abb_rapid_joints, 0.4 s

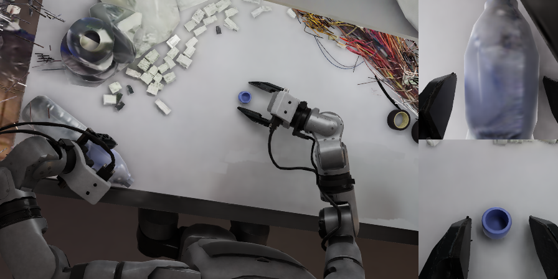R joints -37 -21 21 19 5 14 58, 310 -5 13, 19 84 -50, 97 -22 -1, 51. L joints 9 82 -3 26 -13 -69 -73, 135 272 33, -5 -54 -84, -84 48 -26, 80. Camera 270 259 869, -7 -23 -97, 19 -96 21
T_ROB_R: MoveAbsJ [-36.7,-21.2,21.0,19.4,5.3,13.8,58.0], vmax, fine, tool0;
T_ROB_R: g_MoveTo 51.4;
T_ROB_L: MoveAbsJ [9.2,82.2,-2.7,25.6,-13.2,-68.9,-72.8], vmax, fine, tool0;
T_ROB_L: g_MoveTo 79.8;

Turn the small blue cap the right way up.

T_ROB_R: MoveAbsJ [-36.7,-21.0,21.5,19.6,5.3,13.5,58.0], vmax, fine, tool0;
T_ROB_R: g_MoveTo 50.3;
T_ROB_L: MoveAbsJ [8.9,82.2,-3.0,25.8,-13.3,-69.0,-73.1], vmax, fine, tool0;
